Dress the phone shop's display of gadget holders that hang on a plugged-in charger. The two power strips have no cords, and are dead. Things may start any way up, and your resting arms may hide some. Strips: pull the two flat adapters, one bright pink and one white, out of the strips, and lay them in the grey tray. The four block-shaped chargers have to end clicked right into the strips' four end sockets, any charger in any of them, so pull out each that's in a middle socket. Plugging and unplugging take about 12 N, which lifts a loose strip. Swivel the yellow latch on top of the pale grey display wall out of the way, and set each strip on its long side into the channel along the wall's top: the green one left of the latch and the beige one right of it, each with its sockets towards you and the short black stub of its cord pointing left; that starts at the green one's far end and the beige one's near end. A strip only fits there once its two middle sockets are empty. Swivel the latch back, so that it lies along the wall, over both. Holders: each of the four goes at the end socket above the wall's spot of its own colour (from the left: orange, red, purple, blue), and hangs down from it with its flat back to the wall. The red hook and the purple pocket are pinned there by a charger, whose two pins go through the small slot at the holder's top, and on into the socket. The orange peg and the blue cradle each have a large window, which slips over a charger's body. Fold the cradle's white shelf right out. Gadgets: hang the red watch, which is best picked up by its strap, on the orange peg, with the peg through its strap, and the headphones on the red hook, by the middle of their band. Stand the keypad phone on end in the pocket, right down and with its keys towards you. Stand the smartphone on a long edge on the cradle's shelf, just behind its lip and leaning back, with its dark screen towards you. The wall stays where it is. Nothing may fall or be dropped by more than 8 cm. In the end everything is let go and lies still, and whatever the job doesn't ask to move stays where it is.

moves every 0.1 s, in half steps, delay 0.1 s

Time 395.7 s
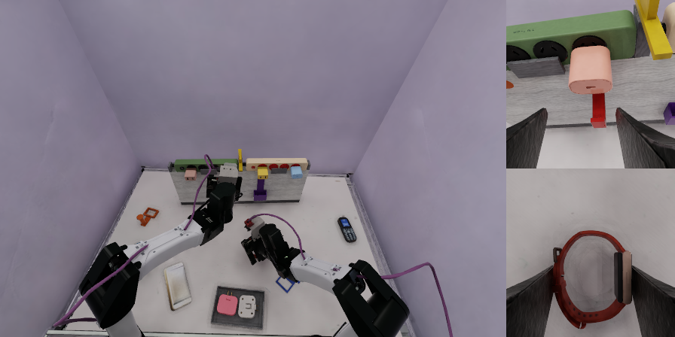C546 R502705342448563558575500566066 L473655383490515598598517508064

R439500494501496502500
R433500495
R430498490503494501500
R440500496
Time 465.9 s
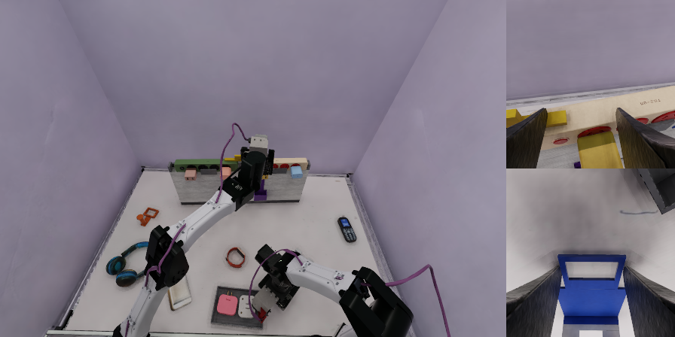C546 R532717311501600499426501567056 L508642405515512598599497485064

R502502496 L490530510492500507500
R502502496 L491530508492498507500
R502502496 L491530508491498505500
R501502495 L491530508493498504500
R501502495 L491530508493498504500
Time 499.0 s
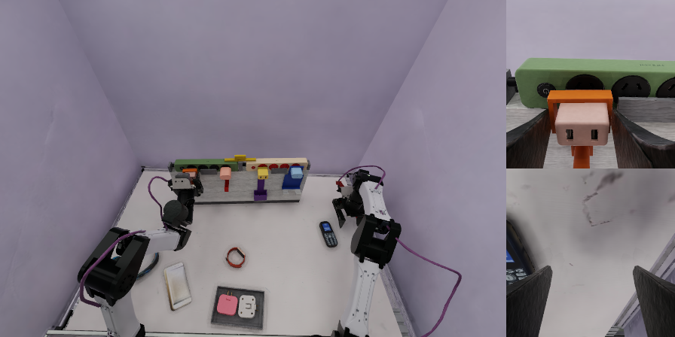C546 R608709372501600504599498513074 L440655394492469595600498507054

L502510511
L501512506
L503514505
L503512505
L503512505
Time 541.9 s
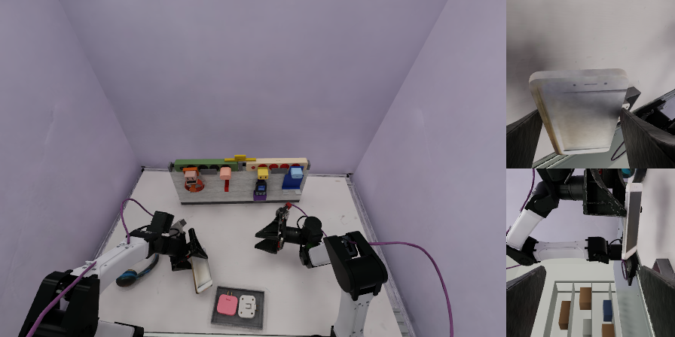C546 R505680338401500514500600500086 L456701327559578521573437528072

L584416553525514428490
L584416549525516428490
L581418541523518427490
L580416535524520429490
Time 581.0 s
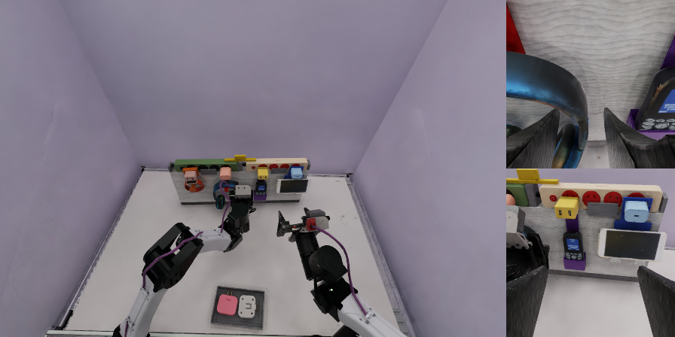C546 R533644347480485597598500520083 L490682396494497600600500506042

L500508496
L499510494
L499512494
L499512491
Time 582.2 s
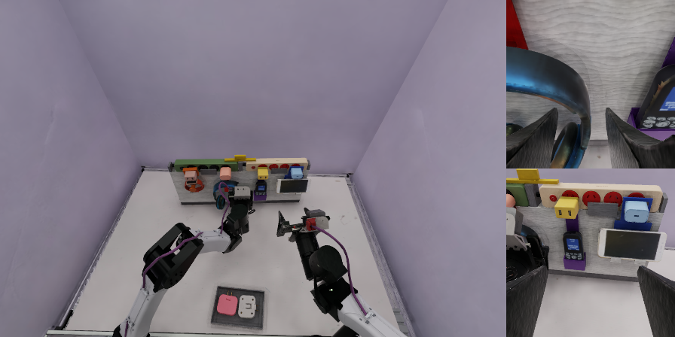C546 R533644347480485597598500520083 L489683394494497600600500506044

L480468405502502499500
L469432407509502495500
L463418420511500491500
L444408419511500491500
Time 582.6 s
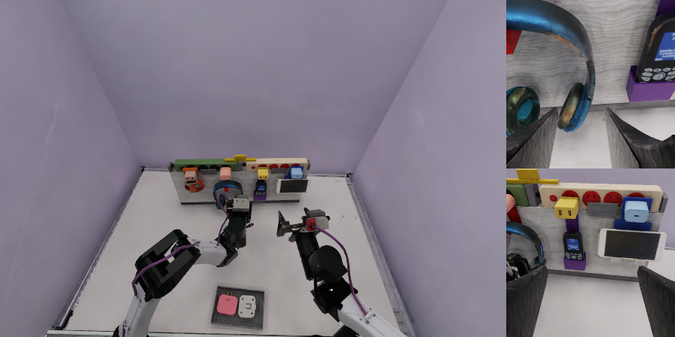C546 R533644347480485597598500520083 L488684381498500600600504502044

L428410415510502494500
L413410405510504497500
L413400405511508496500
L414400407512510497500
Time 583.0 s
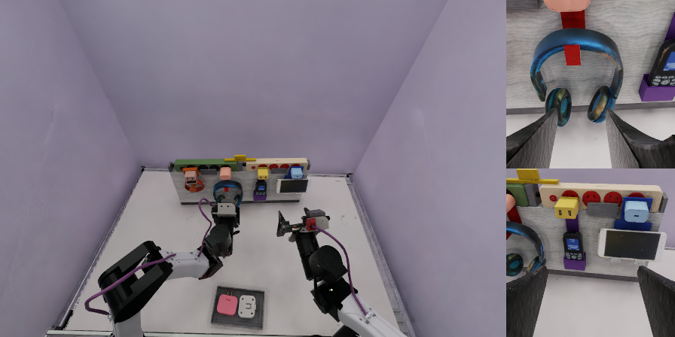C546 R533644347480485597598500520083 L476671369498495600600501502044

L418410406509512499500
L417426409505512504500
L417440412501512509500
L426460420498512513500
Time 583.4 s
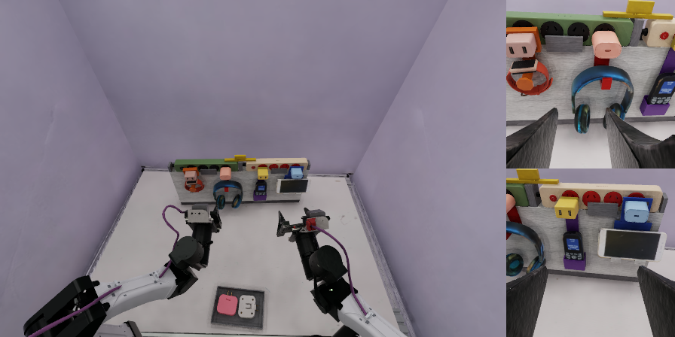C546 R533644347480485597598500520083 L463651355501484599600494498044

L436478429495512515500
L459506450489512518500
L477530467486510520500
L494548485484508521500
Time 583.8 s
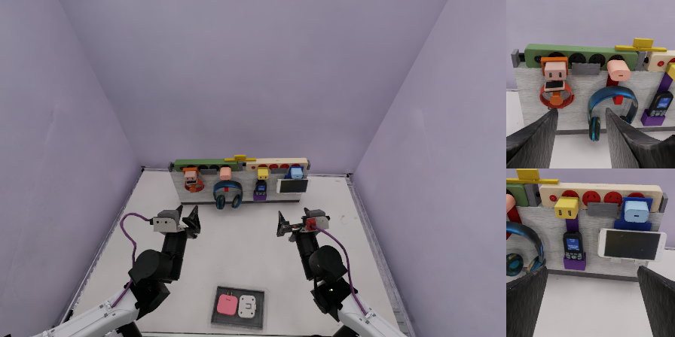C546 R533644347480485597598500520083 L452638344503477597599491495044

L504558495483506519500
L506554499484506516500
L503546498487504514500
L503540498490504510500
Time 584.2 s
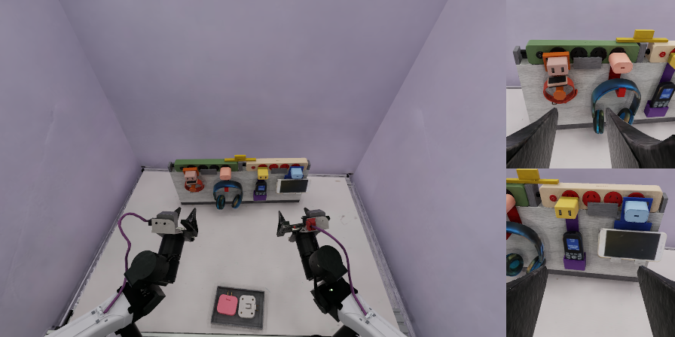C546 R533644347480485597598500520083 L451640343505481598600495494044

L503536498492504509500
L501530497492502507500
L501518497496502505500
L499506498
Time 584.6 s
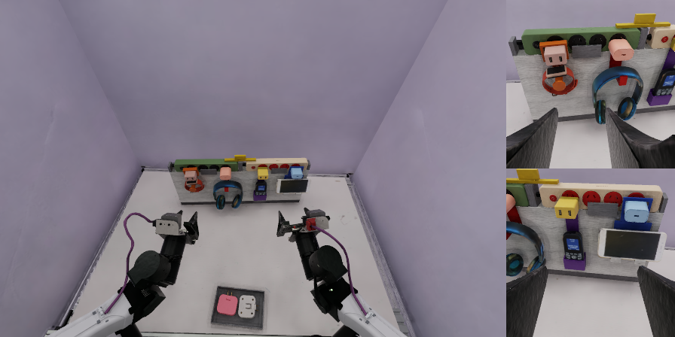C546 R533644347480485597598500520083 L452644343507485599600499492044

hold
hold
hold
hold
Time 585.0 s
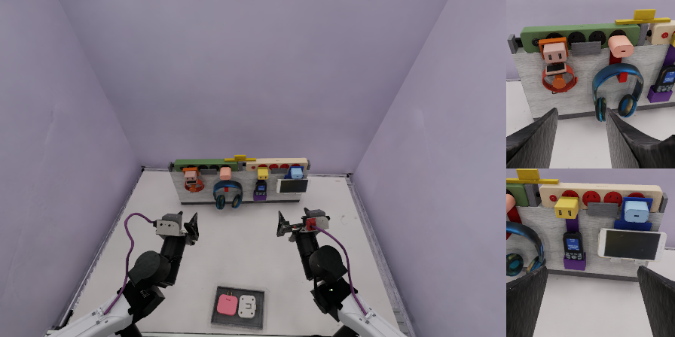C546 R533644347480485597598500520083 L452645343508485599600500492044

hold
hold
hold
hold
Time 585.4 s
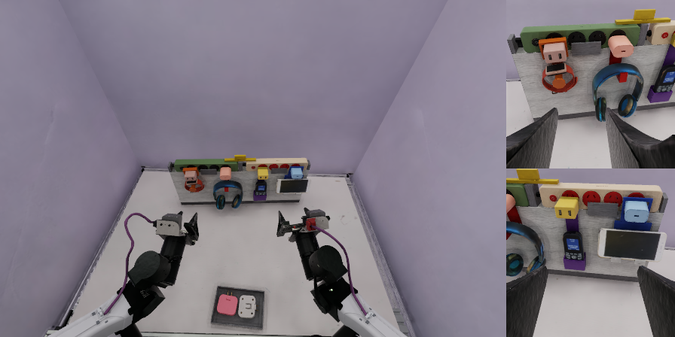C546 R533644347480485597598500520083 L452645343508485599600500492044

hold
hold
hold
hold
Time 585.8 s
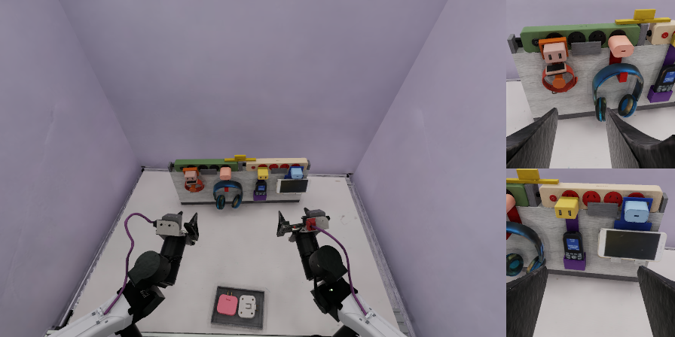C546 R533644347480485597598500520083 L452645343508485599600500492044

hold
hold
hold
hold
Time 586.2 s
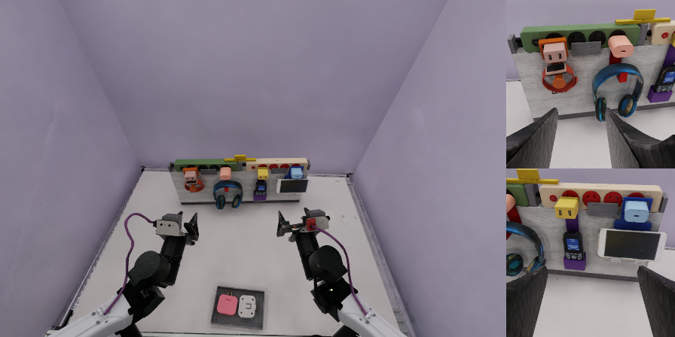C546 R533644347480485597598500520083 L452645343508485599600500492044

done
